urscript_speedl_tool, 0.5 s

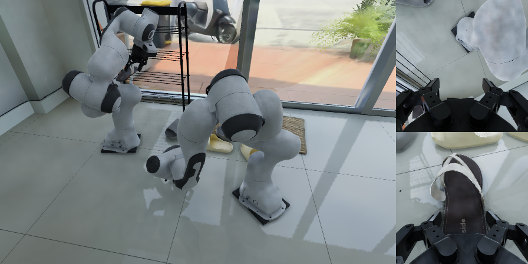R -72 877 820, 31 77 56, 88 -1 -48, 84. L -362 470 1220, -43 90 1, -55 -26 -79, 84. Camera 894, 0 59 81, 100 0 0

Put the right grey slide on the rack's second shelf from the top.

speedl(in_tool([0.000, 0.000, 0.000, 0.00, 0.00, 0.00]), a=5) # right
rq_move(0) # right
speedl(in_tool([0.141, -0.029, -0.012, -0.23, 0.04, -0.43]), a=5) # left
rq_move(2) # left
